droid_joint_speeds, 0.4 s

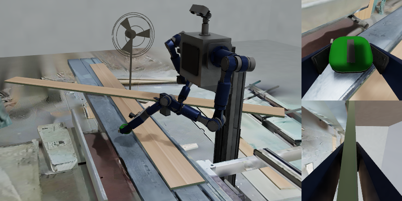R joints -118 83 54 -86 -86 115 35, 107 -511 19, 20 -98 -1, 0 -1 100, 15. L joints -96 -92 139 -102 5 58 -11, 507 47 83, 58 -51 -64, -65 -76 1, 70. Camera 950 1673 865, -32 -88 -34, -94 35 0

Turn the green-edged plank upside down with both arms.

[-0.01, -0.10, 0.06, -0.06, 0.06, -0.06, 0.00, 1.00, 0.27, 0.56, -0.33, -0.73, -0.23, 0.17, 0.03, 0.66]
